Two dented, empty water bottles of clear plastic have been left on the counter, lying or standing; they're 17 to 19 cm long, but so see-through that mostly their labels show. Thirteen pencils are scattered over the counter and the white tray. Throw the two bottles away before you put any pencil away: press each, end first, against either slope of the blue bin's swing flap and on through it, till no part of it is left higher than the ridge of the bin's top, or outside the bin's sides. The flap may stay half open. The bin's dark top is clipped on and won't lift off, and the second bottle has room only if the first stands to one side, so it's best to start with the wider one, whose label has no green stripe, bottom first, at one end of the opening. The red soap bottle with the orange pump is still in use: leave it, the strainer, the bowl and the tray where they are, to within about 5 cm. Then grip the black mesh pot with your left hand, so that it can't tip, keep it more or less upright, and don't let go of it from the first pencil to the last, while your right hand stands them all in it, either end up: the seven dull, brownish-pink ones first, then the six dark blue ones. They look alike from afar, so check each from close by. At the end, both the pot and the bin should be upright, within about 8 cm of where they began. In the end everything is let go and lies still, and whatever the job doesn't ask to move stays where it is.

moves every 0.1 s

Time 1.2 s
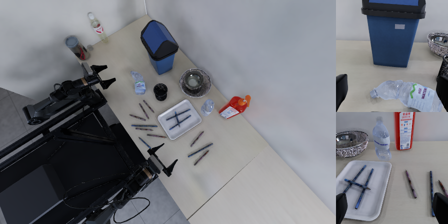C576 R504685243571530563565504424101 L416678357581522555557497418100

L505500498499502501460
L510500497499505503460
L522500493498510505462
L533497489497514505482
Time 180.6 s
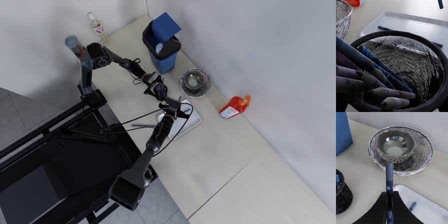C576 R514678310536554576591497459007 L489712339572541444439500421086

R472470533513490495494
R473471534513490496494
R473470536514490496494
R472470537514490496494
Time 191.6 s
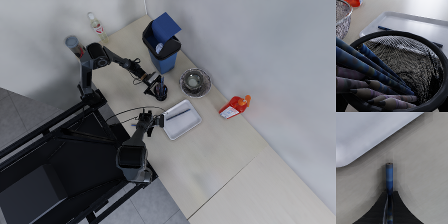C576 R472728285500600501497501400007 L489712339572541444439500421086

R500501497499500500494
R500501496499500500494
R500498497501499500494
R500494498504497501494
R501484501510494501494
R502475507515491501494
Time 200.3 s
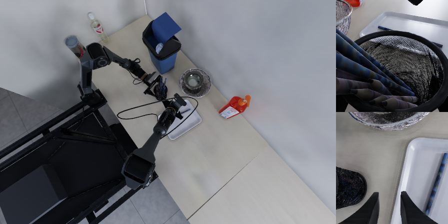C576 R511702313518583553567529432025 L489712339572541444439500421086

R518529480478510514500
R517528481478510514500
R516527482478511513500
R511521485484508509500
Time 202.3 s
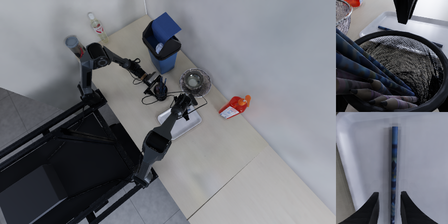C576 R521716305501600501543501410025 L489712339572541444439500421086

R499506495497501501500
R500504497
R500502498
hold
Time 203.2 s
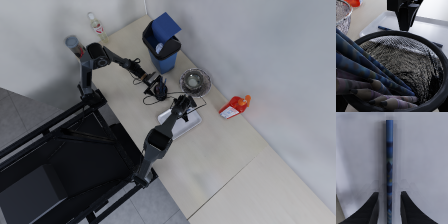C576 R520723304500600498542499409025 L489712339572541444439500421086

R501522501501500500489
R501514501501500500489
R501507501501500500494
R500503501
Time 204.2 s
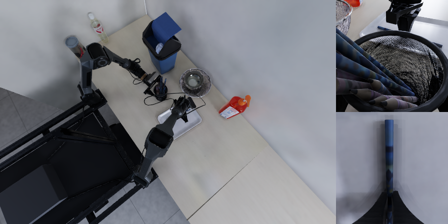C576 R521727305500600500542500409007 L489712339572541444439500421086

R500502498500500500494
R500502498499500500494
R500502499499500500494
R499497499501499499494
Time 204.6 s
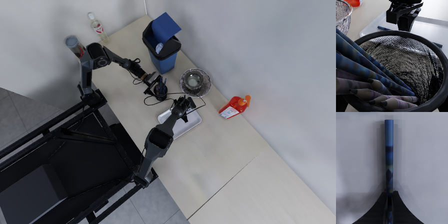C576 R521727305500600500542500409007 L489712339572541444439500421086

R499492500503497498494
R496481503508494495494
R494469507512491492494
R492459513516488489494
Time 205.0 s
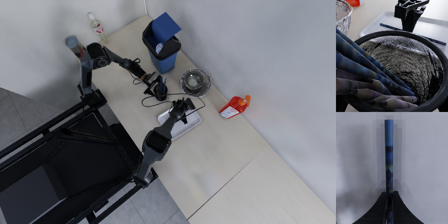C576 R519724303504600506546504411007 L489712339572541444439500421086

R491452519519487487494
R488451523520485487494
R486452524520485487494
R485454524520485486494
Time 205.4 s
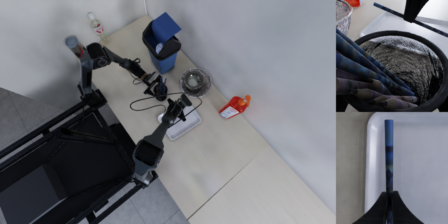C576 R516712308514595527559514420007 L489712339572541444439500421086

R484455524520485486494
R483455525519485486494
R483455526519484486494
R481455527520484486494
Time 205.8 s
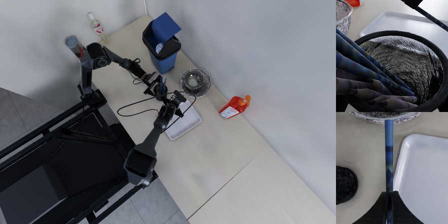C576 R510701315520586547573519434007 L489712339572541444439500421086

R481455526520485486494
R480456527520485486494
R480456527520485486494
R479456528520485486494
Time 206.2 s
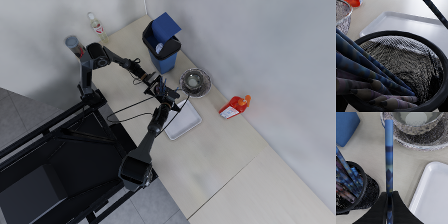C576 R505692322522573565585518450007 L489712339572541444439500421086

R478456528521486486494
R477456528521487486494
R477456528521487486494
R478457529521487485494
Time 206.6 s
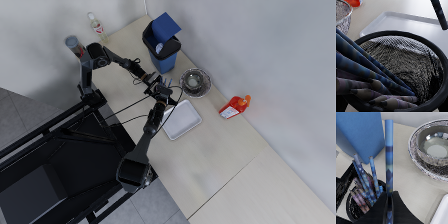C576 R498683330521556580593514466007 L489712339572541444439500421086

R478459530522487485494
R479468530521488485494
R481478529519489485494
R485497523514492487494
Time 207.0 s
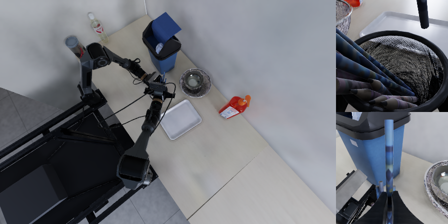C576 R493677339517535592598505480007 L489712339572541444439500421086

R490510518510494491494
R493522511507497494494
R496526507505498497494
R496516505504499498494
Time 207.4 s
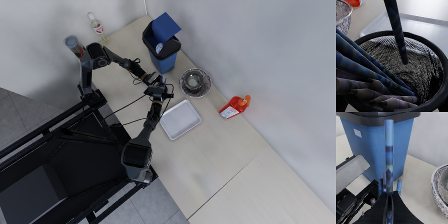C576 R492687341516530594599500484007 L489712339572541444439500421086

R497511505503499499494
R497508505503500499494
R497509505503500499494
R497507505503499499494
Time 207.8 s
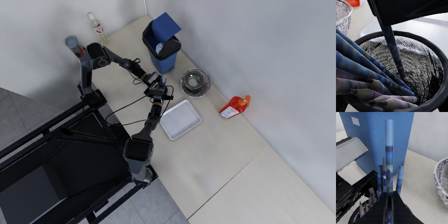C576 R492693341516530594599499483007 L489712339572541444439500421086

R498504505503499500494
R498502505503499500494
R498501504503500500494
R497501504
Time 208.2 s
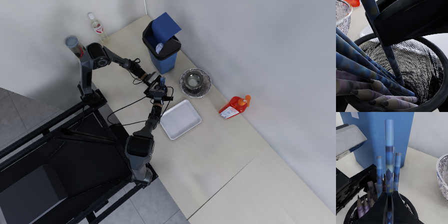C576 R492697341516529594599500484007 L489712339572541444439500421086

R498500504
R498499505
R498498505
R498496505
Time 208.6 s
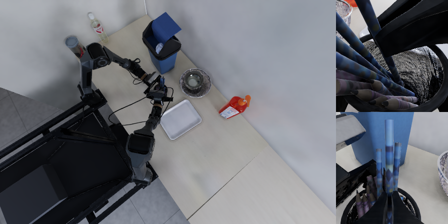C576 R491699341516529594599500484007 L489712339572541444439500421086

R498494504
R498492504
R498492504
R498492505
R498492505
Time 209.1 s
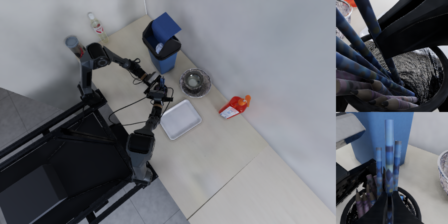C576 R491700341516529594599500483007 L489712339572541444439500421086

R498492504
R499493504
R499493504
R500494503
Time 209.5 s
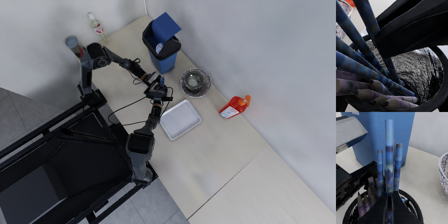C576 R491699342516528595599500484007 L489712339572541444439500421086

R500496502
R500498501
hold
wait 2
R500499500500500500520
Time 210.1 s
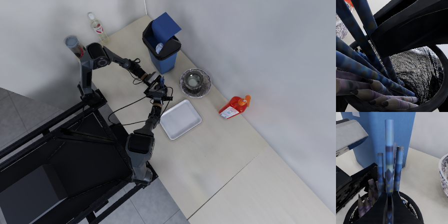C576 R491698342516528595599500484009 L489712339572541444439500421086

R500499500500500500520
R500499500500500500514
hold
hold
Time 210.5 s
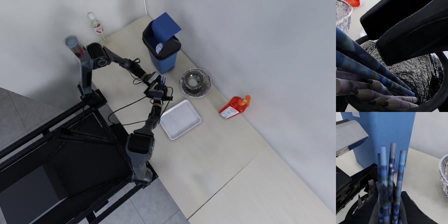C576 R491698342516528595599500484025 L489712339572541444439500421086

hold
R500497495
R499494491
R497487481
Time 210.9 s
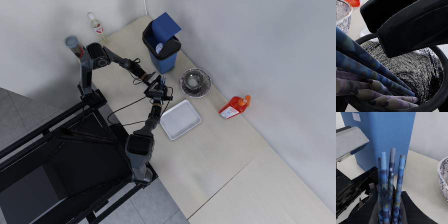C576 R491696341516526595599500484025 L489712339572541444439500421086

R496484472
R495481466
R494481463
R494482463
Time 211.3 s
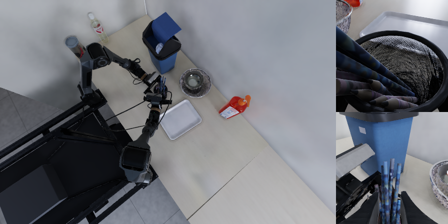C576 R489686332516525596599500483025 L489712339572541444439500421086

R495483464497500500500
R496489471497500501500
R497495478497499501500
R498502486497499501500
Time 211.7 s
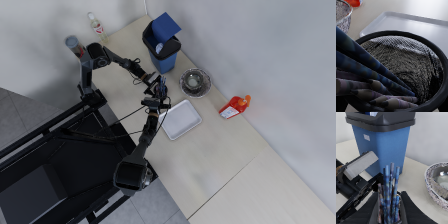C576 R488680324516524596599499484025 L489712339572541444439500421086

R499506491496500501500
R500508494497500501500
R501508495497500501500
R501508496
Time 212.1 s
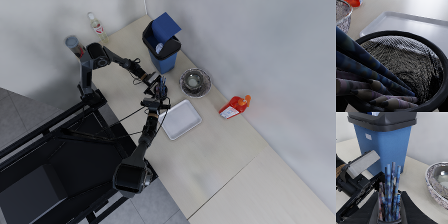C576 R487679323515525596599499485025 L489712339572541444439500421086

R501508496
R501507496
R501505497
R500502499
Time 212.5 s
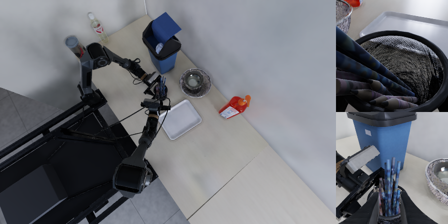C576 R487681322515527595599500485025 L489712339572541444439500421086

hold
hold
hold
hold
L500500500501500500514
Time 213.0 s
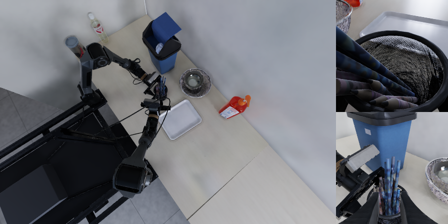C576 R487681322515527595599500485025 L489712339572541444439500421087

L500500500500500500510
L500500500500500500507
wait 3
L497498502
L494497505
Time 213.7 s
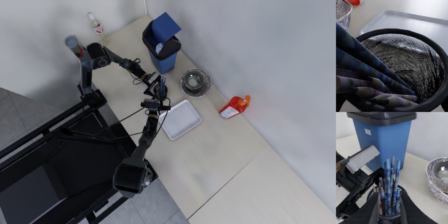C576 R487681322515527595599500485025 L488713339572542444439499421096

L487495509
L481492515
L477489518
L478487517
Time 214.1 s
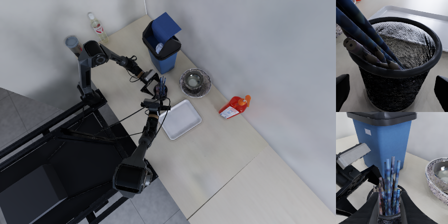C576 R487681322515527595599500485025 L482712344572543445440498420096

L483488513
L486489510
L488490508
L489490507
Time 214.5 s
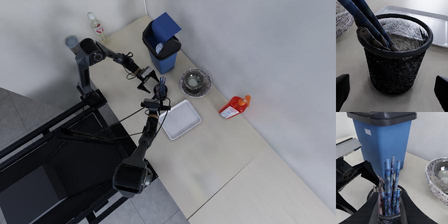C576 R487681322515527595599500485025 L478711348572543445440498420096

L490491506
L492491505
L494492503
L495492503
